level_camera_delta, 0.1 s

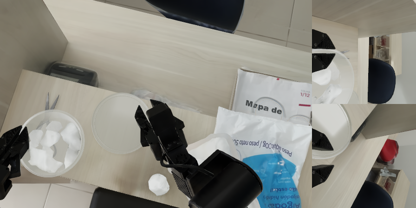R -21 871 183, -33 67 67, 90 0 44, 28. L -309 804 110, 20 62 76, 97 0 -25, 8. Camera 898, 0 98 22, 100 0 0

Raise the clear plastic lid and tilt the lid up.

R501507500500500499499 L500500500500500500492
